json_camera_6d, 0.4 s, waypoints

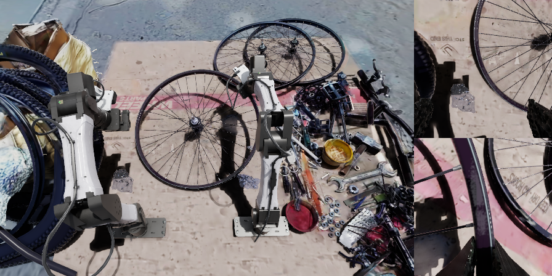R 170 -228 1054, -15 -8 99, 82 -57 8, 15. L -311 -43 763, 3 12 99, 100 -6 -2, 94. Camera 919, -2 -54 -84
{"right": {"position": [0.170, -0.228, 1.054], "rotation": [-0.555, -0.818, -0.153, 0.819, -0.569, 0.075], "gripper": 0.015}, "left": {"position": [-0.311, -0.043, 0.763], "rotation": [-0.058, -0.991, 0.124, 0.998, -0.060, -0.018], "gripper": 0.094}}

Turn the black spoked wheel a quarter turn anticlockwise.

{"right": {"position": [0.142, -0.239, 1.076], "rotation": [-0.664, -0.726, -0.177, 0.721, -0.685, 0.105], "gripper": 0.000}, "left": {"position": [-0.311, -0.043, 0.763], "rotation": [-0.058, -0.991, 0.124, 0.998, -0.060, -0.018], "gripper": 0.094}}
